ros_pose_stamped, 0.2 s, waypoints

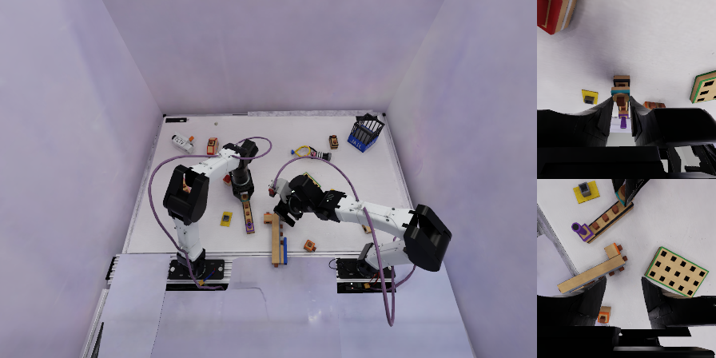R 193 -21 96, 31 62 -72, 89 -45 0, 69. L 276 140 48, 0 1 -100, 21 -98 -1, 30. Camera -178 27 953, 51 1 -86, 0 -100 -2
right_pose: {position: {x: 0.1926, y: -0.0210, z: 0.0965}, orientation: {x: -0.790, y: -0.488, z: -0.316, w: 0.195}}
right_gripper: {position: 0.0695}
left_pose: {position: {x: 0.2761, y: 0.1404, z: 0.0476}, orientation: {x: -0.994, y: -0.106, z: 0.002, w: 0.004}}
left_gripper: {position: 0.0305}

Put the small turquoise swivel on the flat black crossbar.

right_pose: {position: {x: 0.1926, y: -0.0208, z: 0.0969}, orientation: {x: -0.790, y: -0.485, z: -0.320, w: 0.196}}
right_gripper: {position: 0.0703}
left_pose: {position: {x: 0.2729, y: 0.1410, z: 0.0305}, orientation: {x: -0.994, y: -0.106, z: 0.025, w: 0.020}}
left_gripper: {position: 0.0000}
